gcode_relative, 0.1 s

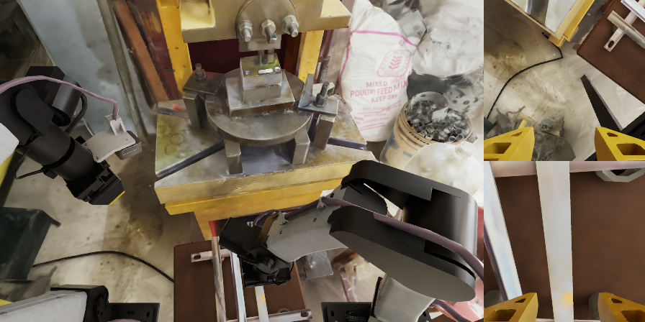R 107 -51 637, -1 5 -100, 10 -99 -5, 39. L 213 244 896, 14 -14 -98, -71 -70 0, 39. Camera -59 -19 1347, 58 2 -81, 0 -100 -2

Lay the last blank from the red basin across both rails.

T1 G91 G1 X4.0 Y-11.0 Z-0.2 A-0.3 B0.3 C-1.1 S40.3
T2 G91 G1 X0.0 Y0.0 Z0.0 A0.0 B0.0 C0.0 S40.2
